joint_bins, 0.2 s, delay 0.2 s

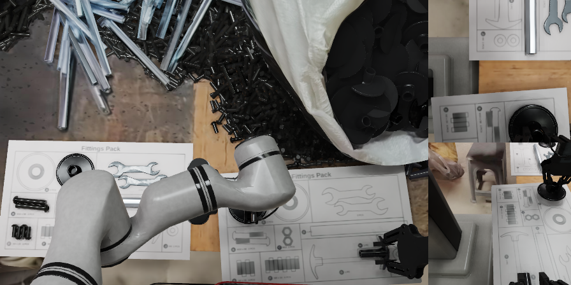R joints 7 65 -136 -81 -62 -53 67, 170 -252 81, -4 57 -82, 100 6 0, 24. L joints -64 -128 127 60 136 85 -337, 259 -18 51, -1 -1 -100, 100 0 -1, 19. Camera 134 45 1034, 24 0 -97, 2 -100 0

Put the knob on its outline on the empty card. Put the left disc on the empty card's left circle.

128 128 128 128 128 128 128 99 120 135 145 125 110 116 121 0
